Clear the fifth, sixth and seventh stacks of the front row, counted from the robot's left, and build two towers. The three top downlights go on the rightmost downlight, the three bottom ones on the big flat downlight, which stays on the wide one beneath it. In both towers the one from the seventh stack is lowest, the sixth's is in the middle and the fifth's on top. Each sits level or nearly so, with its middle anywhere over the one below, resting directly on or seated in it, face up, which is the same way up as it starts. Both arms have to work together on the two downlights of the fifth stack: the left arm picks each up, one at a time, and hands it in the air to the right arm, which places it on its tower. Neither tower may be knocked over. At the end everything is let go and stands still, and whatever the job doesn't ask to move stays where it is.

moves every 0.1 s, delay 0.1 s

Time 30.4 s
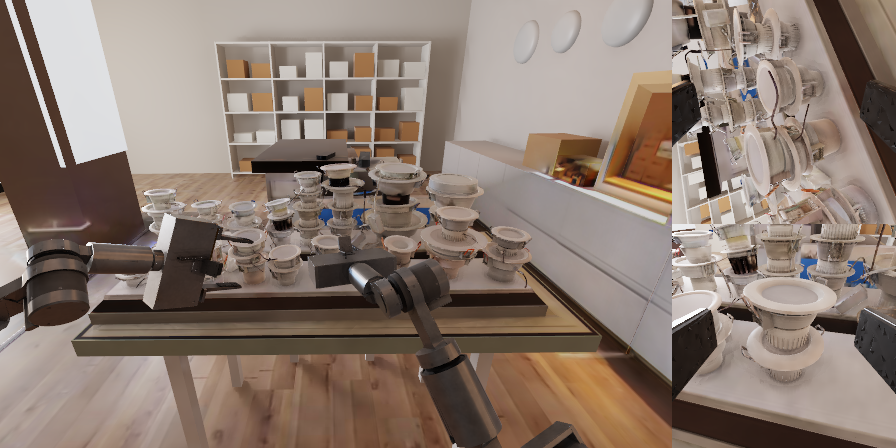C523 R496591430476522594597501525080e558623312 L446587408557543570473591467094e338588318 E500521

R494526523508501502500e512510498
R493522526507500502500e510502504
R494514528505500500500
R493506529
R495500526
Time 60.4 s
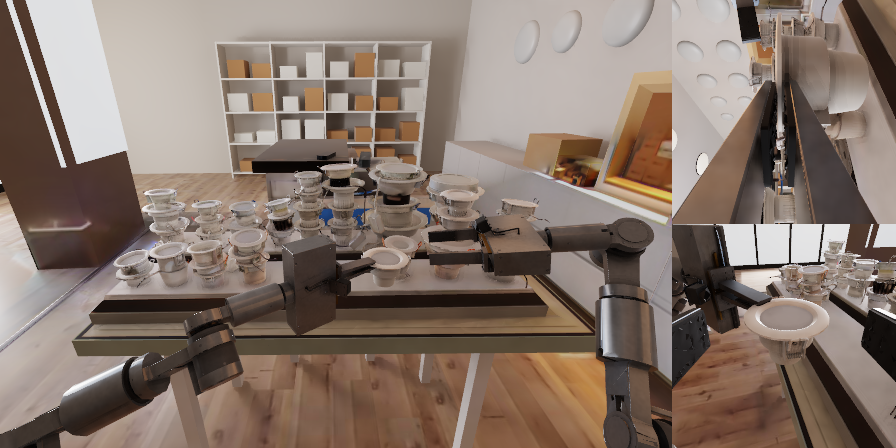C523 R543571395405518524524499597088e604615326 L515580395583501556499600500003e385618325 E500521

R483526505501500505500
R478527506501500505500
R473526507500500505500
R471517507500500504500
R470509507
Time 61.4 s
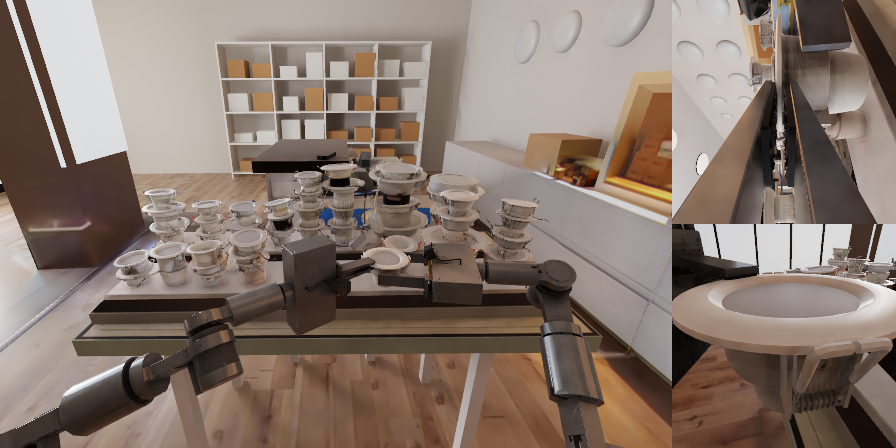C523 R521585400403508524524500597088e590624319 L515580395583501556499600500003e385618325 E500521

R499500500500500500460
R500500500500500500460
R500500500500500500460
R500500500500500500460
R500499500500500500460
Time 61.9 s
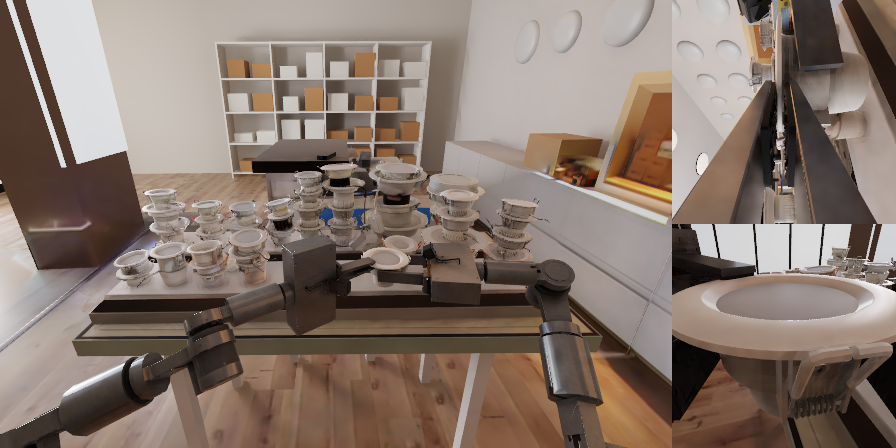C523 R521585401403508524524500597066e590624320 L515580395583501556499600500003e385618325 E500521

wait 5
L500500500500500500524
L500500500500500500524
L500500500500500500510
hold
hold
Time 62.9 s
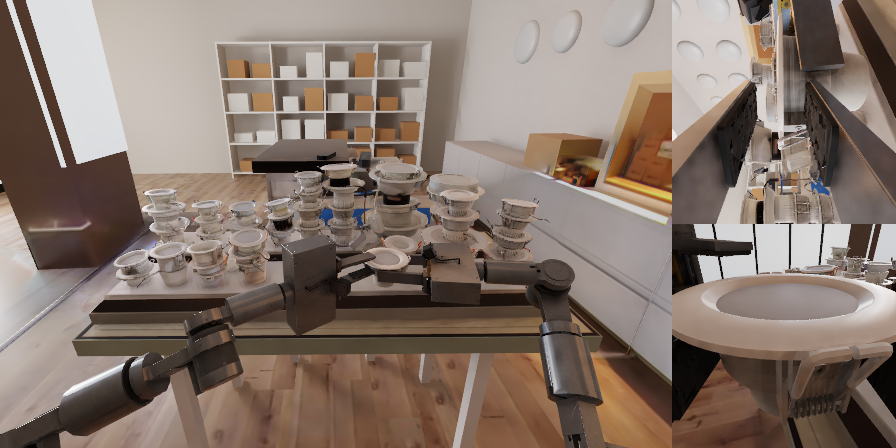C523 R521585401403509524524500597066e590624320 L515580395583501556499600500026e384618325 E500521

hold
R503500499 L498500499
R507499499 L495500497
R516492502500503500490 L490500493
R523485504500507500490 L486500491e495513491
R530475512500514500490 L481501488e491515488
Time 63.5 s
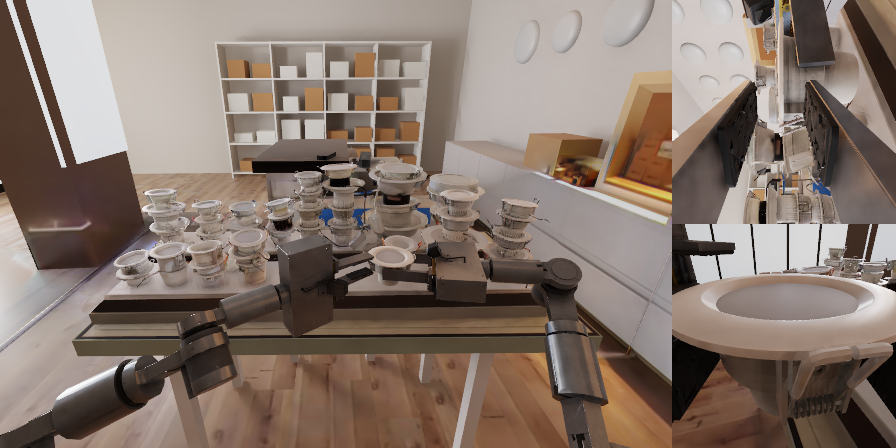C523 R524583401404509527527501596066e591624320 L513579393583500556500600501026e382619324 E500521

R535467519500519500490 L478502485
R539460525501523500490 L479501486
R539458528501526500490 L481502489
R539456529501527500490 L487502492
R539456529501527500490 L492501496e498508494
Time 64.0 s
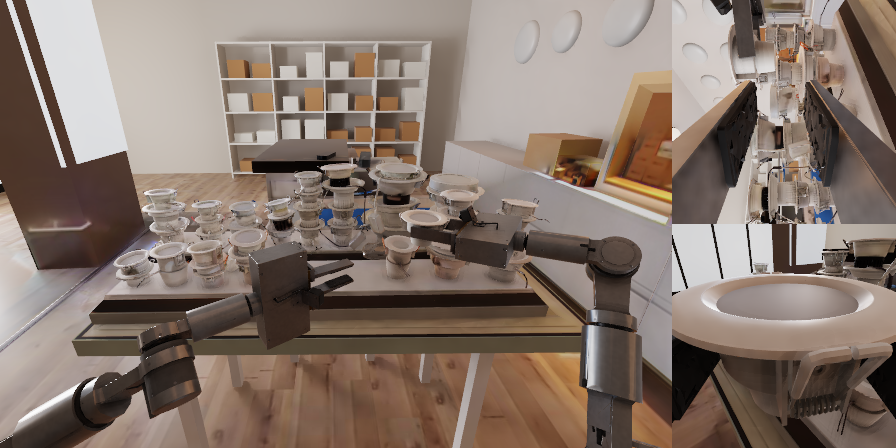C523 R544564413422509562563502578066e596622322 L503579386583500555500600500026e375623319 E500521

R539461529501527499490 L496500498e504507495
R539466529501528499490
R538473529500528500490
R536479529500528500490
R531486532501525499490
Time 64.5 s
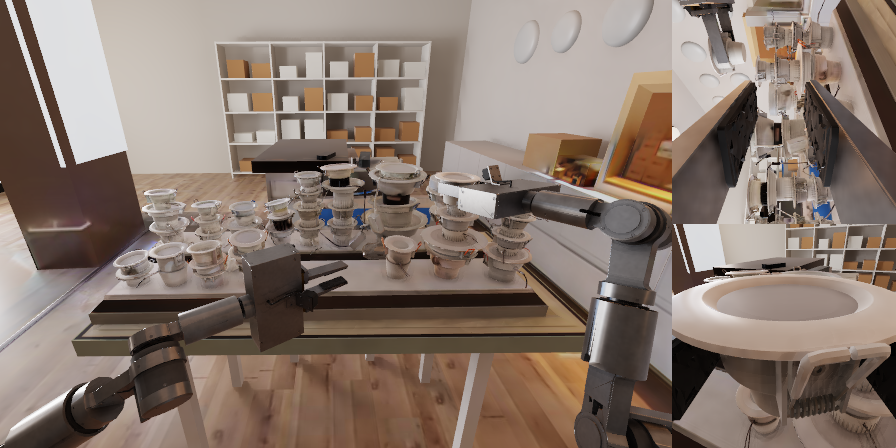C523 R565548429464510593593502536066e594613327 L501579385583500556500600500026e375625318 E500521

R526490536501522499490
R519496537500517500490 Le505505498
R513497534500513499490e479486504 Le506505497
R509499524500508499490e481490502
R504500515500505500490
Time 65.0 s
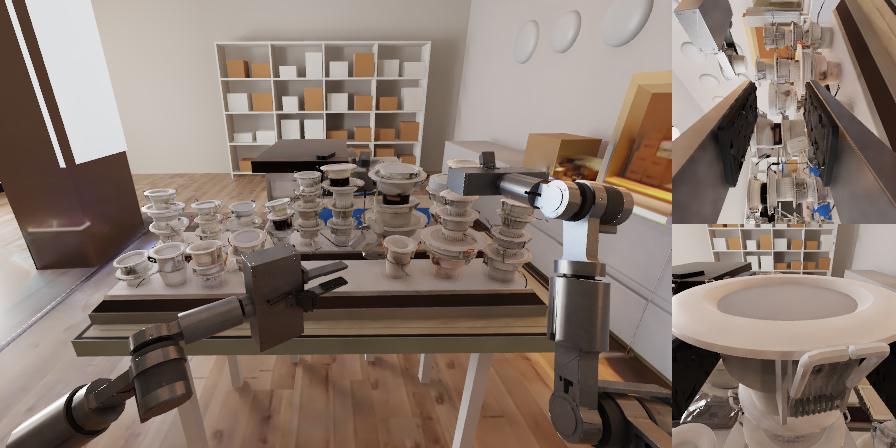C523 R576545447497510599600500503066e585606330 L501579385583500556500600500026e376626317 E500521

R501500507
hold
hold
hold
hold
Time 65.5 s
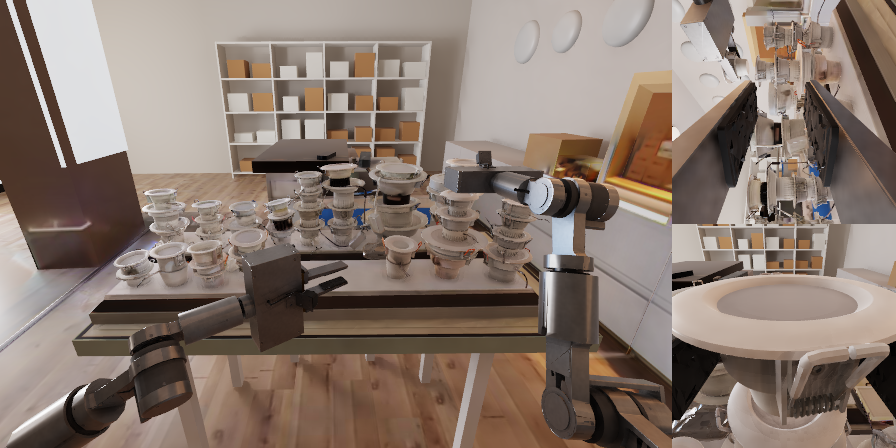C523 R578545450500510599600500500066e583604331 L501579385583500556500600500026e376627317 E500521

R500502503
R500504505
R499507508
R499510511
R500512509
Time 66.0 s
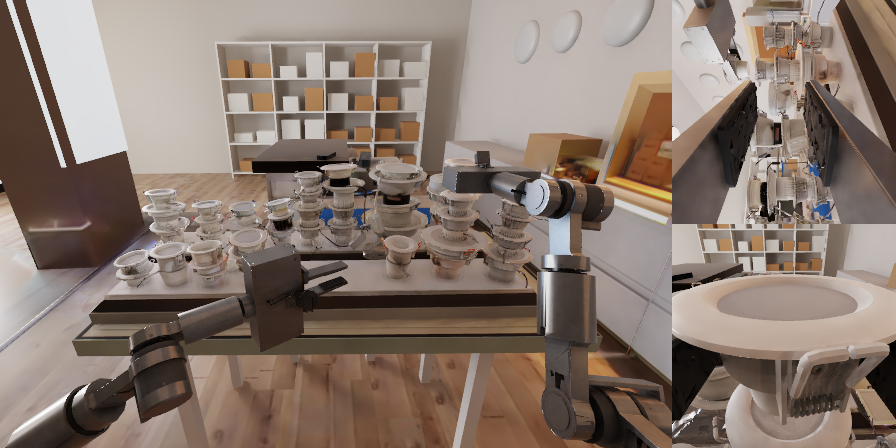C523 R577546452500509600600500500066e582604331 L501579385583500556499600500026e376627317 E500521

R500513507e493508495
R499511503e491507495
R499509501
R500506500501500500523
R501503500501500500523
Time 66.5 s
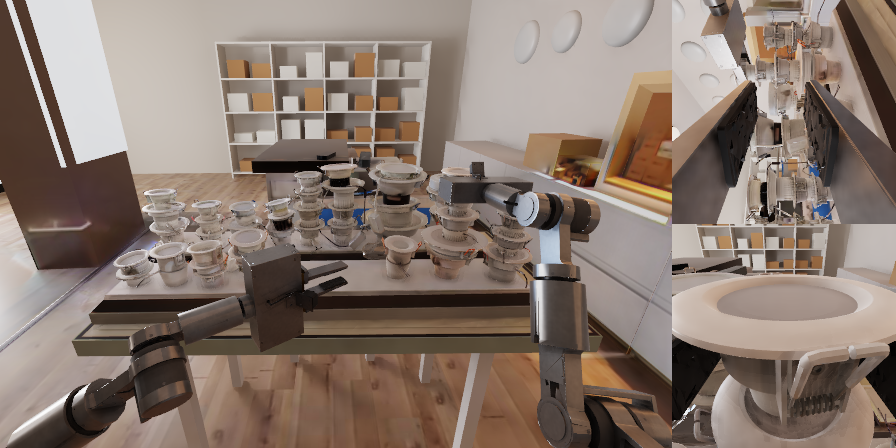C523 R577552455500510600600500500069e581607329 L501579385583500556500600500026e376627317 E500521

R500501500500500500515
hold
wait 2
R500500495500500500506
R500500490500500500506
R500500480
